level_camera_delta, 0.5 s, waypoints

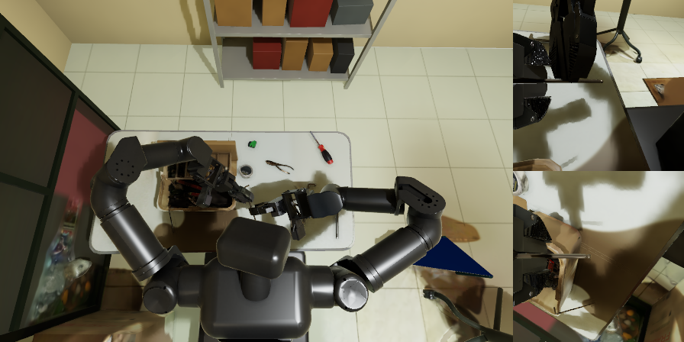R 0 1041 183, -69 72 3, -65 -60 -46, 6. L -24 1034 222, 67 65 -35, -69 72 3, 5. Camera 1223, 1 95 32, 100 -1 0

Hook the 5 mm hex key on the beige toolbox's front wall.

R500500500500500500514 L501500500500500500495
